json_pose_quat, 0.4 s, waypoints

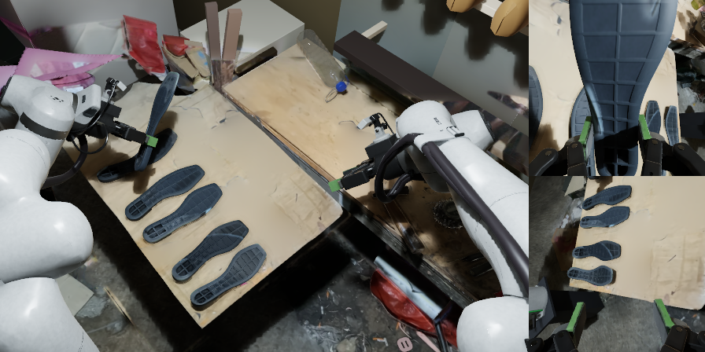R 543 -77 247, -6 74 -67, 71 -45 -55, 74. L 638 410 208, 17 -70 -69, -53 -66 54, 46. Camera -4 43 1206, 49 5 -87, 10 -99 0
{"right": {"position": [0.543, -0.077, 0.247], "rotation": [0.382, -0.841, -0.361, -0.131], "gripper": 0.074}, "left": {"position": [0.638, 0.410, 0.208], "rotation": [0.347, 0.892, -0.223, 0.184], "gripper": 0.046}}

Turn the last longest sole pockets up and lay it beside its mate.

{"right": {"position": [0.531, -0.174, 0.267], "rotation": [0.185, -0.895, -0.377, -0.151]}, "left": {"position": [0.682, 0.502, 0.145], "rotation": [0.185, 0.937, -0.282, 0.088], "gripper": 0.007}}
